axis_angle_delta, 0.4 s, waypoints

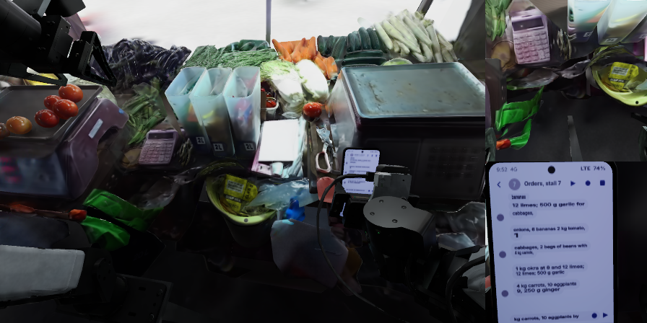R 268 -167 153, 94 1 -33, 1 -100 1, 98. L 272 348 402, 46 -2 -89, -3 -100 1, 98. Camera -14 18 566, 62 16 -77, 16 -98 -8

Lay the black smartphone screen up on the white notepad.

right position: 0.1 0.7 -0.2; rotation: 0.46 0.35 0.81 2.1
